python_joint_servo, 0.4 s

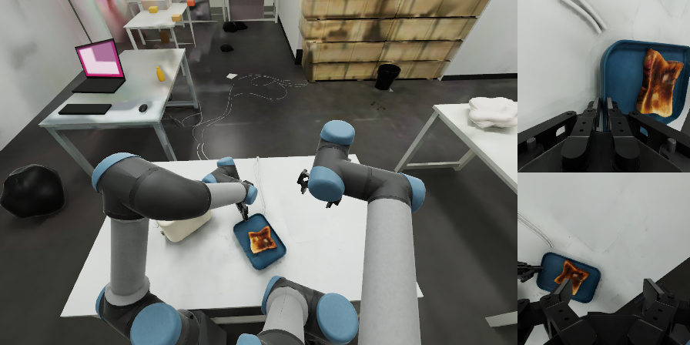R joints -203 -118 115 -89 -90 18, 327 -242 352, 2 -1 -100, -65 -76 -1, 85. L joints -210 -58 106 -118 -118 37, 450 14 36, -49 -26 -83, -73 -40 55, 8. Camera -85 -33 973, 66 -3 -75, -5 -100 -1
right.servo_j([-3.547, -2.054, 2.015, -1.550, -1.566, 0.308])
right.gripper.move(0.085)
left.servo_j([-3.664, -1.020, 1.850, -2.057, -2.060, 0.643])
left.gripper.move(0.008)

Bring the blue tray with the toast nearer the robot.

left.servo_j([-3.710, -1.011, 1.854, -2.108, -2.088, 0.573])
left.gripper.move(0.000)
